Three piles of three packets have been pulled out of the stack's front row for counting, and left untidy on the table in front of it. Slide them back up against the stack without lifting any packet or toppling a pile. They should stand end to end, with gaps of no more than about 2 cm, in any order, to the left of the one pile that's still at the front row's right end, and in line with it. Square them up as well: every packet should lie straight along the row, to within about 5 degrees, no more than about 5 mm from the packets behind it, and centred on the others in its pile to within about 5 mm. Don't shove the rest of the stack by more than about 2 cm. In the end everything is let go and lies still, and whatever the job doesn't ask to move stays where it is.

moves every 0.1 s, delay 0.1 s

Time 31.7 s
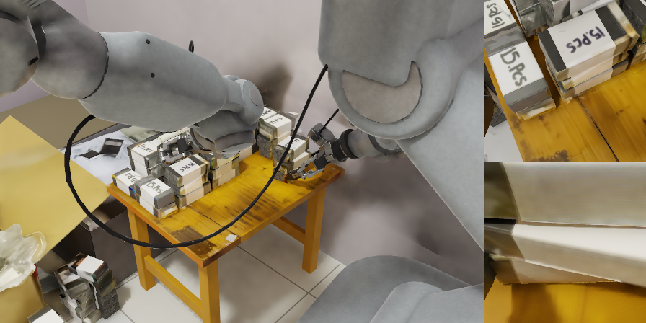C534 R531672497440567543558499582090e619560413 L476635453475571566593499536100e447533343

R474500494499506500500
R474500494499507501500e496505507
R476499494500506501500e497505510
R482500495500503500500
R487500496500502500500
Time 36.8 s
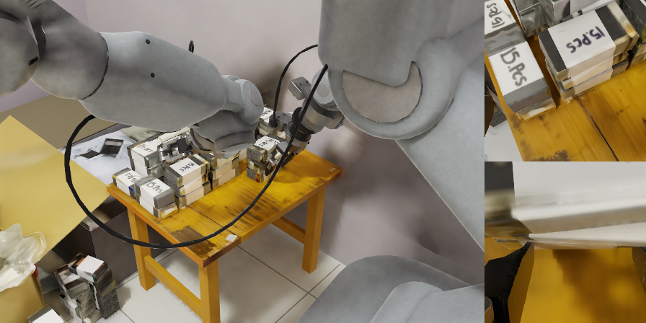C534 R519669495468589531570501571056e613565421 L476635453475571566593499536100e447533343

R481500516
R480502519e489508528
R483500517e495506530
R490500512
R496490502502499501500
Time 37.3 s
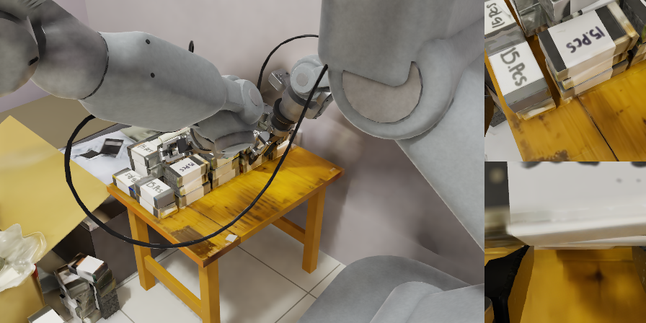C534 R510669504467589531570500571056e609569434 L476635453475571566593499536100e447533343

R499478500503500503500e519495507
R497471497504500504500e524493507
R495470494506499504500
R494481492503499504500
R498494496e506498502
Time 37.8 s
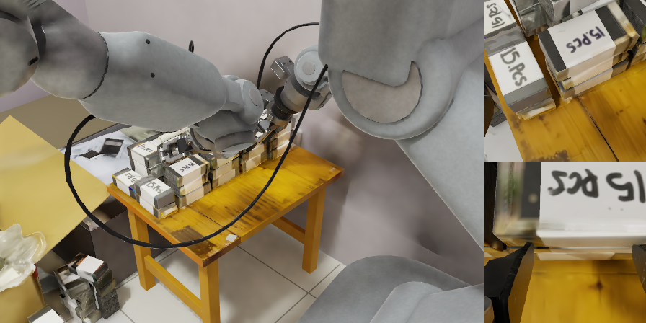C534 R508658503463585537570499572056e615567436 L476635453475571566593499536100e447533343

Re503499505
hold
hold
hold
R503498498502501501500e505498494
R511490491505501505500e518490480
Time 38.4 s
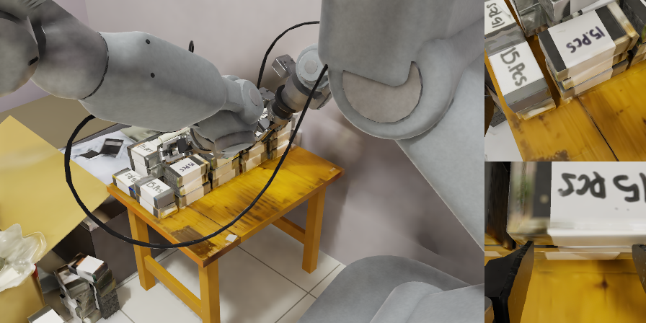C534 R508657503462584538570500572056e618565435 L476635453475571566593499536100e447533343

R520478480509501510500e533479463
R528466473511501513500e542468453
R530458471512500513500e542461452
R527457476511499511500e535462460
R519470483507499506500e522473474
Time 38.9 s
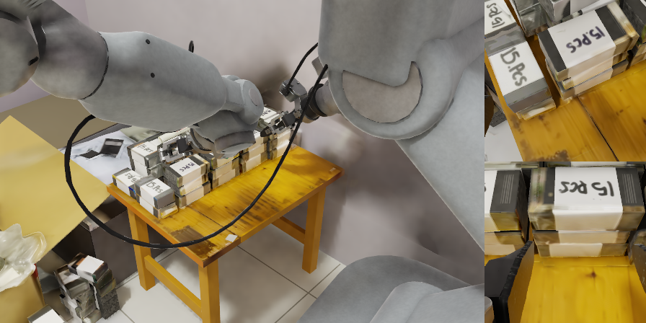C534 R516643495448568552570500571056e632555419 L476635453475571566593499536100e447533343

R509487492e509488489
R502496498
hold
hold
hold
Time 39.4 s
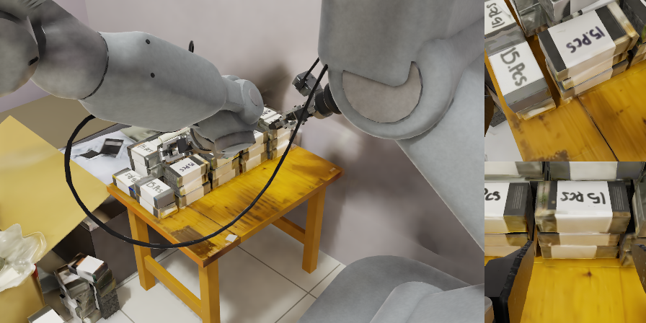C534 R521635491444562555570499572056e637548413 L476635453475571566593499536100e447533343

R500500500499500500540
R500500500500500500540
R500500500500500500535
R500501499500500500516
R501501499500500500506
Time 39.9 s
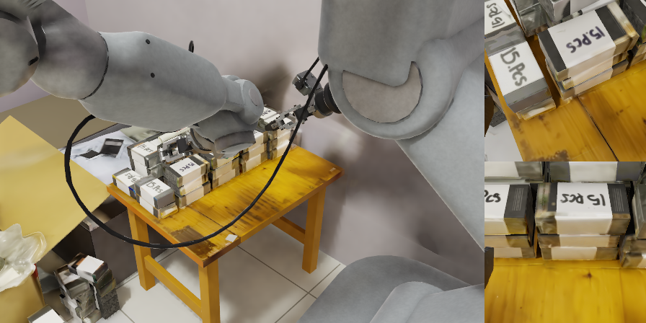C534 R521634491444561555570499572097e637548413 L476635453475571566593499536100e447533343

R501501499
R500501500
hold
hold
hold
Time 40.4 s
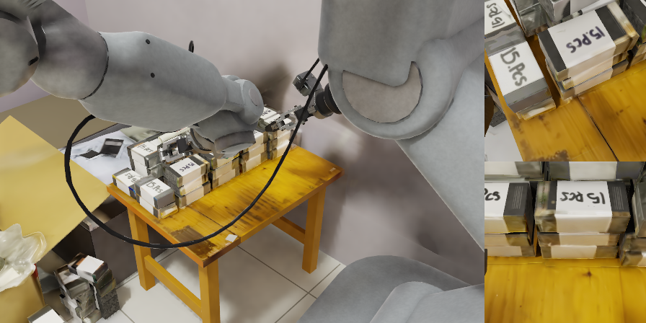C534 R521635491444562555570499572100e637548413 L476635453475571566593499536100e447533343

hold
hold
hold
hold
hold
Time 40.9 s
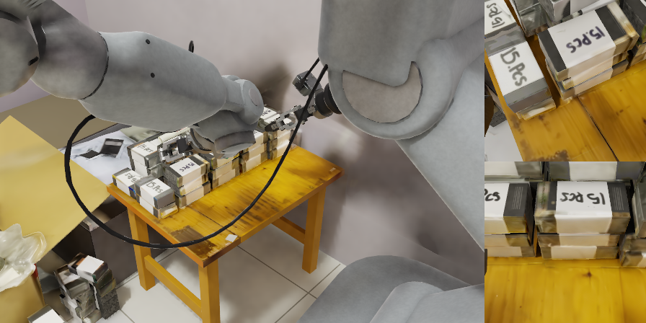C534 R521635491444561555570499572100e637548413 L476635453475571566593499536100e447533343

hold
hold
hold
hold
hold
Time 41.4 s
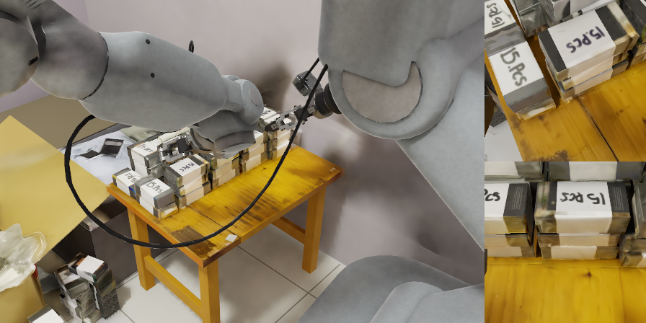C534 R521635491444561555570499572100e637548413 L476635453475571566593499536100e447533343

done
